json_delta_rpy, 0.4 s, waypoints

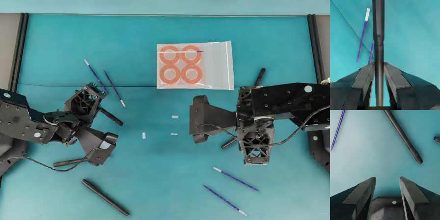R -16 -177 151, 1 -17 -99, 100 1 1, 26. L 67 182 71, 47 -25 -85, -64 57 -52, 9. Camera -167 7 801, 30 0 -95, 1 -100 0

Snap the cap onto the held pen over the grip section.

{"right": {"position": {"x": 1.0, "y": -6.7, "z": -2.2}, "rotation": {"roll": -1.0, "pitch": 0.1, "yaw": 0.0}}, "left": {"position": {"x": 20.0, "y": 35.9, "z": -19.4}, "rotation": {"roll": 8.0, "pitch": 23.0, "yaw": -6.1}, "grip": 0.00}}
